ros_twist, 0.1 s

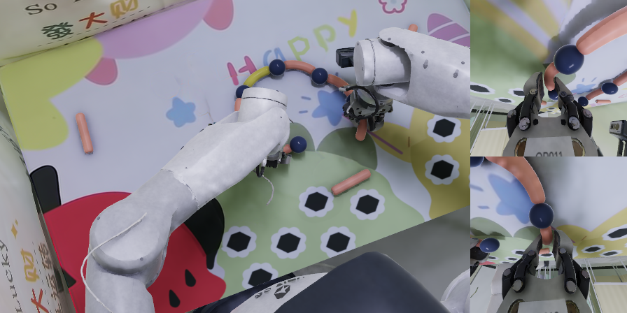R 380 -309 37, -12 3 -99, -26 -97 0, 19. L 391 -130 26, -1 -18 -98, 87 -49 8, 20. Camera 136 64 1282, 21 -8 -97, -37 -93 0

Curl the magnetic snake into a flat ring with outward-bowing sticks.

right_twist: {linear: {x: -0.005, y: -0.011, z: -0.001}, angular: {x: 0.47, y: -0.06, z: 0.15}}
right_gripper: {position: 0.006}
left_twist: {linear: {x: -0.014, y: 0.009, z: 0.016}, angular: {x: -0.25, y: 0.22, z: 0.33}}
left_gripper: {position: 0.006}
